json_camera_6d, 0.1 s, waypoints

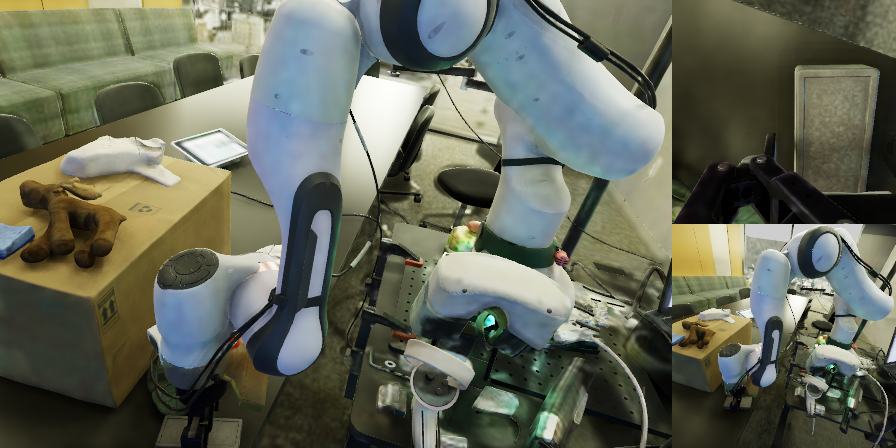R -210 338 644, -12 85 52, 3 52 -85, 76. Camera 678, 15 -84 -52
{"arm": {"position": [-0.210, 0.338, 0.644], "rotation": [0.992, 0.086, 0.090, 0.031, 0.523, -0.852], "gripper": 0.076}}

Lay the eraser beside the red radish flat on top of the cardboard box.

{"arm": {"position": [-0.219, 0.347, 0.647], "rotation": [0.989, 0.106, 0.100, 0.029, 0.528, -0.848], "gripper": 0.076}}
